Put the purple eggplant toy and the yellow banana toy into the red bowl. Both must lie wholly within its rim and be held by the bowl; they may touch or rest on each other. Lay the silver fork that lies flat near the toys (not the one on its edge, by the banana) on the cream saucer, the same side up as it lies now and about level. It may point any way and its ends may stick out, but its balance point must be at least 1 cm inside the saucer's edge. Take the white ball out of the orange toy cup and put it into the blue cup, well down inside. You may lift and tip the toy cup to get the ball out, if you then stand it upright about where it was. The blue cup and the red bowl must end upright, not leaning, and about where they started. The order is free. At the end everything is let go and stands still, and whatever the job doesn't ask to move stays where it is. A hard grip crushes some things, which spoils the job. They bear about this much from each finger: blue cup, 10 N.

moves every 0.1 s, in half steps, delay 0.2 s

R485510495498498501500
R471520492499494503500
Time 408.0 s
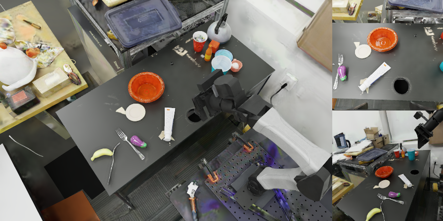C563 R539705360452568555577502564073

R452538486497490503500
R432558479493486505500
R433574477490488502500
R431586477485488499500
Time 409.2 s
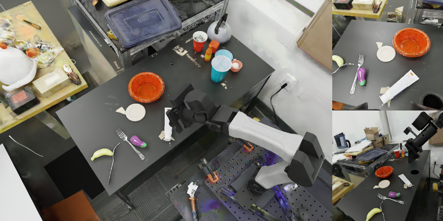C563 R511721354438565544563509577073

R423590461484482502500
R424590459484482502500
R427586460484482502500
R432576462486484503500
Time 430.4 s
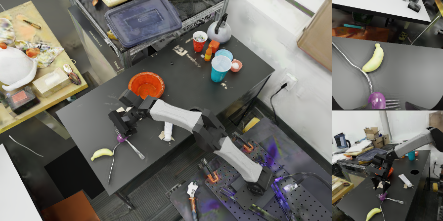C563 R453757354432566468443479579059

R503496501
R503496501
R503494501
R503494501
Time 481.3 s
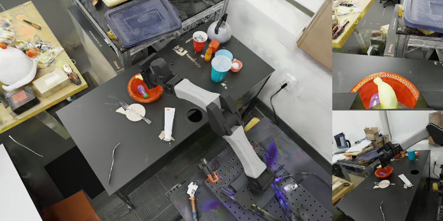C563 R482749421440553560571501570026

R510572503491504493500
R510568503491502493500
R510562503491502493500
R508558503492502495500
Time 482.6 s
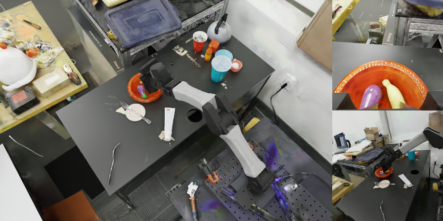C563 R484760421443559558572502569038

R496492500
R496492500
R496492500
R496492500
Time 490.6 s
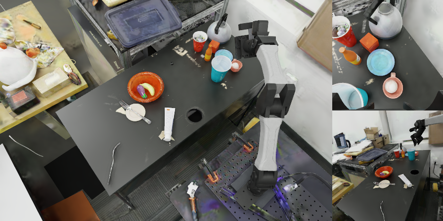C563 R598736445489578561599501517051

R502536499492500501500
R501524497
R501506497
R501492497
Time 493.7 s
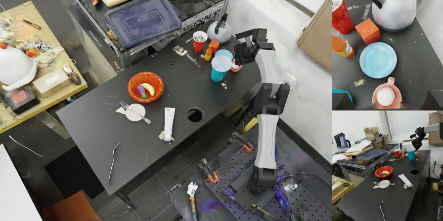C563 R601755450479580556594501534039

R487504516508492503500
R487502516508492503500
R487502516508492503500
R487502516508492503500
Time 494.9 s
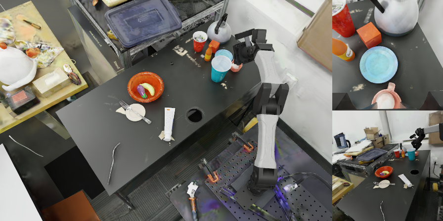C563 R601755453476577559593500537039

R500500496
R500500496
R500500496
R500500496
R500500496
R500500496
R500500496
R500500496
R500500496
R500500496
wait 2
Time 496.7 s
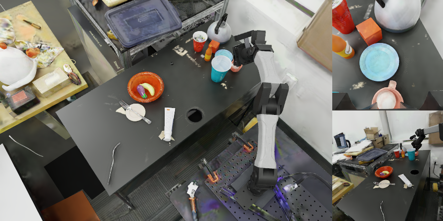C563 R600757452476578558593501537039

R493518498
R494516500
R494522500496498501500
R495516504
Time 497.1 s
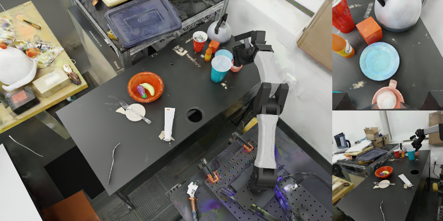C563 R600759451476579556593502537039

R494516507
R495520504498498501500
R495524504
R495524504
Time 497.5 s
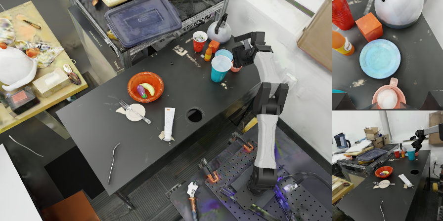C563 R600759450476580556593502537039

R495518504
R495518504
R495518504
R495518504
R493518505
R495518504
R494514502
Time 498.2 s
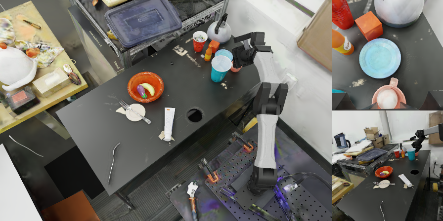C563 R600760451476580555593503537039

R496510500
R496510500
R496508500
R496508500
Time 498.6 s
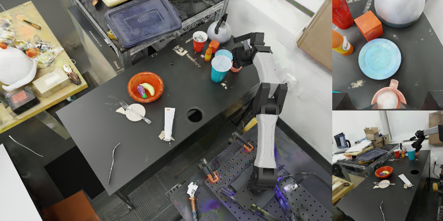C563 R600761451476580555593503537039

R497506499
R497504497
R497504497
R499504498
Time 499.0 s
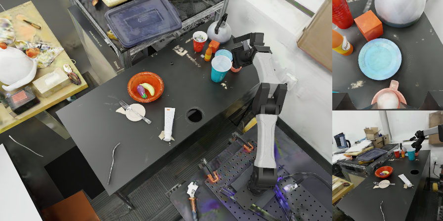C563 R600762451475580555593503537039

R499504498
R499502498
R499502498
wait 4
R499502498498500501492
R499502498498500501492
R499498498500502500483
R500498496498502501483
R501500497498502501483
R501500497498502501492
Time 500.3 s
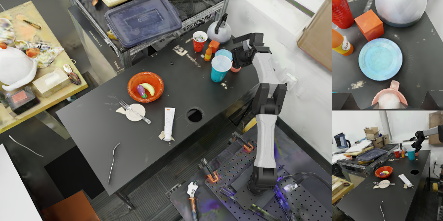C563 R600762451475580555593503538033

R501498497500502500492
R501498497499502498492
hold
hold
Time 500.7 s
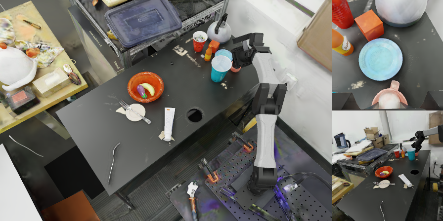C563 R600762451475580555593503538033

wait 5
R501496497
R502492499
R502484499502500499490
R503476501
R501466504504502499490
R501456504506502500490
R501456504506502500490
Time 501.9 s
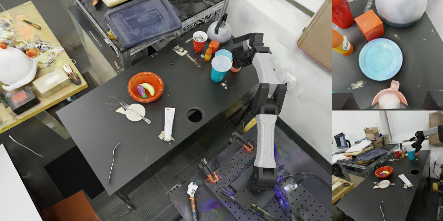C563 R600762451475580555593503538033

R501458504506502500490
R501458504506500500490
R501458504506500500490
R501458504506502500490
R501458504506502500490
R502460506506500500490
R503460507508500499490
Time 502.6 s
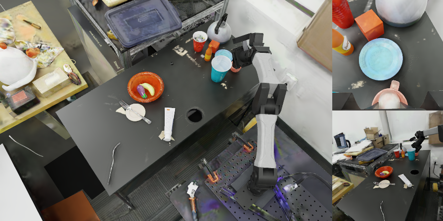C563 R599762451475580555593503538033

R502460510508500499490
R502462512508500499490
R503466514510500498490
R504472516510500498490
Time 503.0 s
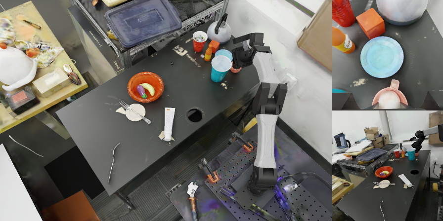C563 R599761450475580554593504538033

R503476514508500499490
R503486514506500500490
R502496512
R503502507
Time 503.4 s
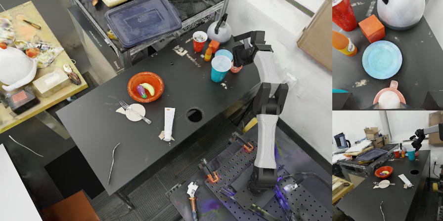C563 R599757451475579556593502538033

R503514501
R501520497
R501518497
R501518497
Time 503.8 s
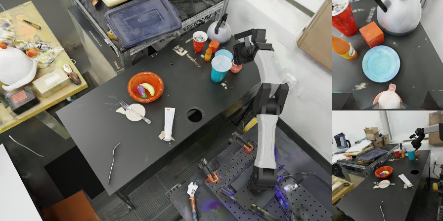C563 R600755452475578558593501538033

R501518497
R501518497
R501518497
R501518497
R502516499
R502514499
R500512500
R500512500
R501496502502500499490
R501478504506500498490
R502442506510500498490
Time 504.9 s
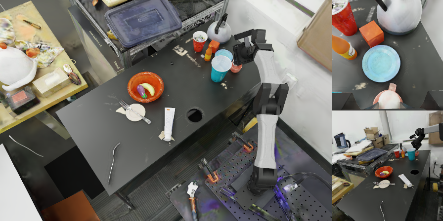C563 R600756452475578558593501538033

R502404510518502497490
R503372514523502498490
R503348514525504497490
R501354515523504498490
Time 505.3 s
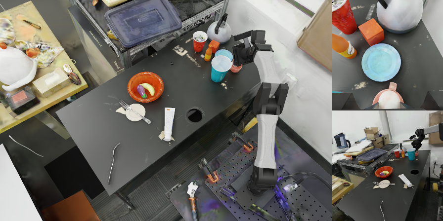C563 R600756452475578558593501538033

R502336512525508499490
R502328499523514500490
R502356489517512500490
R488340481518518502490
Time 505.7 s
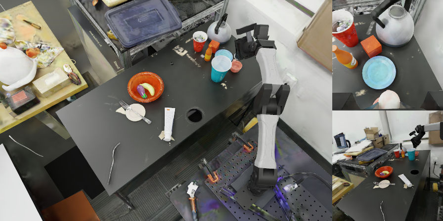C563 R600744455476572565593498536033

R475328475517522504490
R475356475512520504490
R453384462504518505490
R437408447495518504490
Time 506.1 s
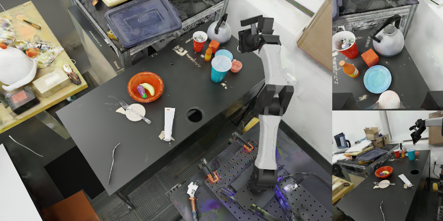C563 R599729456481567572596496529033

R432422436489520504490
R424436431484520504490
R427448427482520505490
R446456433484518502490
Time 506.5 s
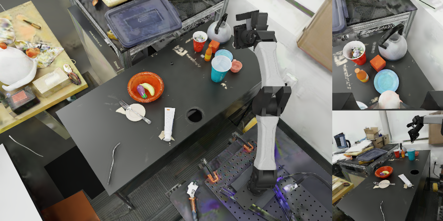C563 R588723452483568571597499524033

R461462438487516501490
R474466444489516500490
R486462454494514500490
R489462466500510500490
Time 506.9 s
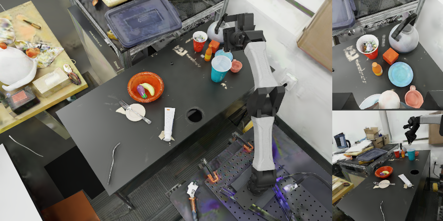C563 R579726446486575565598502519033

R490462469504508499490
R489458476508506499490
R489442494515504501490
R488434502518504502490
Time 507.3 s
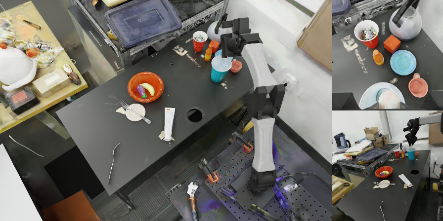C563 R578732440489580559599502516033

R489432504520504501490
R489436500518504502490
R488442496518504502490
R487440499518502502490
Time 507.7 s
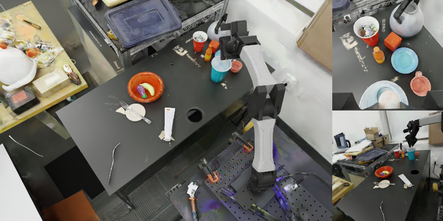C563 R577734440489580559599502516033

R490436502518502502490
R491428505518504502490
R493424505518504502490
R494426502515504501490
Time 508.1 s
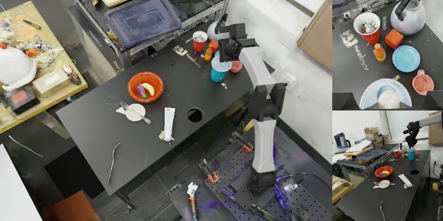C563 R576736439489580560599502516033

R494426500515502501490
R494426500515502501490
R494430500513502501490
R496446500511502500490
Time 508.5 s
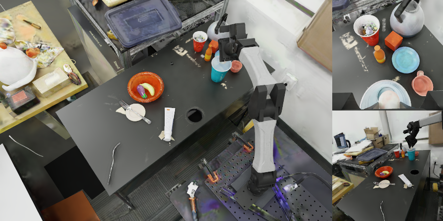C563 R576733440489578561599502515033

R500472500
R503496501
R503508501
R501510502
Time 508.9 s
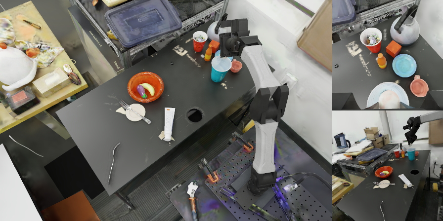C563 R575725440489574566599501514033

R501510502
R501508502
R501508502
R501510502
R500514500
R502514499
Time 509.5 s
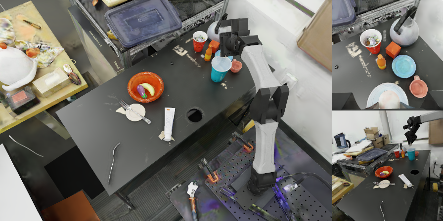C563 R575724440490574567599501514033

R502514499
R502514499
R502514499
R502514499
R501514497
R501512497
R501510497
R501508497
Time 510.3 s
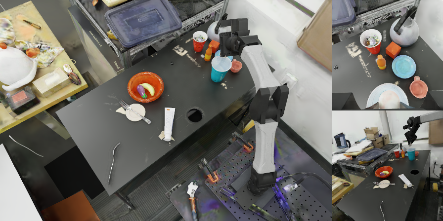C563 R575725440490574566599501514033

R501506497
R501504497
R501502497
R501504497
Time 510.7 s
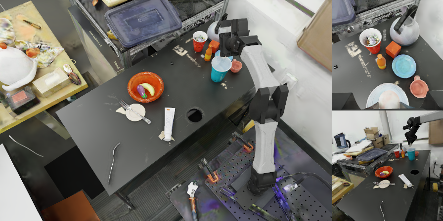C563 R575726440490574566599501514033

R498520501496500500490
R498538505491500499490
R497562508487500499490
R497570508484500498490
R497552499487500499490
R499538496489500500490
R499524496494500500490
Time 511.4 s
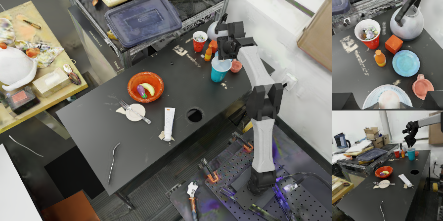C563 R575738442490580560599501514033

R497520499496500500490
R500520500
R500520500496500500490
R497518499
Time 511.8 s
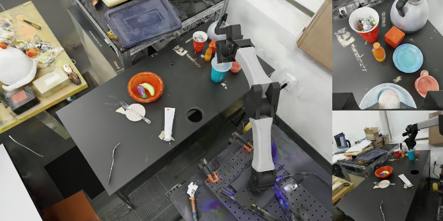C563 R575742441491582557599501514033

R498518501496500500490
R500516500
R499518498496500500490
R499512498
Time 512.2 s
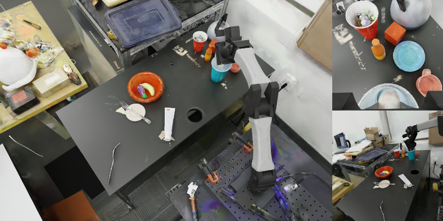C563 R575745441491583555599501514033

R499508498
R499504498
hold
hold
